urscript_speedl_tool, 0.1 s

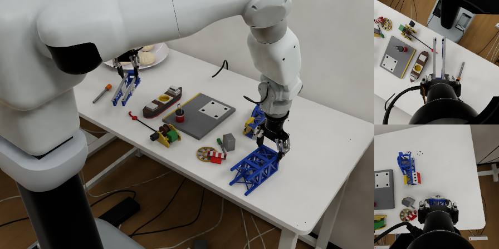R 248 871 977, 4 99 15, 69 8 -72, 69. L -209 823 1341, 10 99 5, -98 9 17, 49. Camera 919, 0 61 79, 100 0 0

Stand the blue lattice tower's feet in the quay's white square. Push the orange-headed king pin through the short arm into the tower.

speedl(in_tool([0.000, 0.000, 0.000, 0.00, 0.00, 0.00]), a=5) # right
rq_move(176) # right
speedl(in_tool([-0.068, -0.045, 0.079, -0.01, 0.01, 1.62]), a=5) # left
rq_move(242) # left
